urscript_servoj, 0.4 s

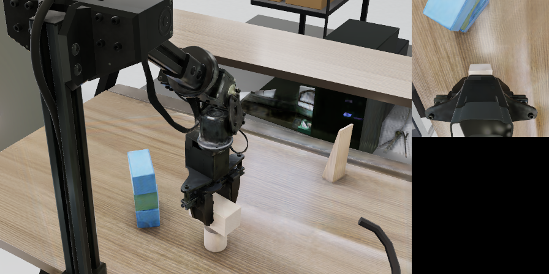R joints 6 -1 36 0 53 -73, 252 27 60, 0 0 -100, 98 -21 0, 30. Camera -229 -254 502, 73 44 -52, 52 -85 0
servoj([0.1118, -0.0091, 0.6279, 0.0060, 0.9273, -1.2684])
rq_move(110)

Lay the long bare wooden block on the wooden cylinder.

servoj([0.1219, 0.0119, 0.6365, -0.0106, 0.9012, -1.2575])
rq_move(165)
